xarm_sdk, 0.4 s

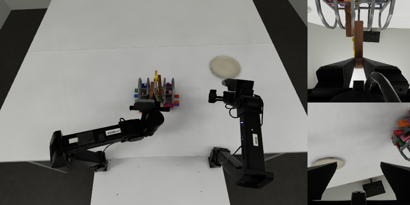R 272 -306 160, 64 17 -75, 0 97 22, 85. L 244 22 230, 98 -12 -18, 11 99 -4, 16. Camera -170 9 908, 49 0 -87, -3 -100 -2
right.set_servo_cartesian([271.9, -305.7, 160.4, 163.3, 38.6, 169.5])
right.set_gripper_position(824)
left.set_servo_cartesian([244.3, 21.9, 229.8, -167.7, 79.1, -174.4])
left.set_gripper_position(155)

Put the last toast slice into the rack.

right.set_servo_cartesian([272.1, -307.1, 160.5, 163.6, 38.6, 169.2])
right.set_gripper_position(831)
left.set_servo_cartesian([242.0, 26.5, 218.5, -174.8, 80.3, -180.5])
left.set_gripper_position(0)
